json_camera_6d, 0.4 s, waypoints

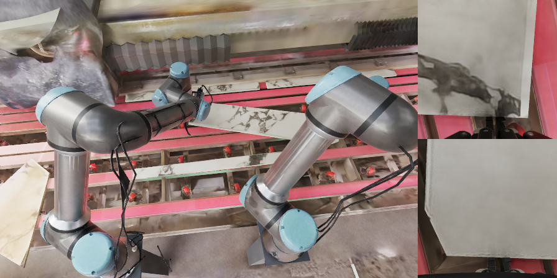R 622 -41 1150, 3 51 86, 13 -86 50, 10. L -106 -113 1211, 2 51 86, -12 86 -50, 6. Camera 1002, -2 -50 -86
{"right": {"position": [0.622, -0.041, 1.150], "rotation": [-0.991, -0.094, 0.092, 0.128, -0.856, 0.501], "gripper": 0.010}, "left": {"position": [-0.106, -0.113, 1.211], "rotation": [0.992, 0.096, -0.080, -0.123, 0.856, -0.502], "gripper": 0.006}}

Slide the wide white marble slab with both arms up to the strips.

{"right": {"position": [0.621, -0.061, 1.161], "rotation": [-0.995, -0.074, 0.070, 0.099, -0.862, 0.498], "gripper": 0.009}, "left": {"position": [-0.105, -0.114, 1.211], "rotation": [0.995, 0.069, -0.073, -0.097, 0.863, -0.496], "gripper": 0.007}}
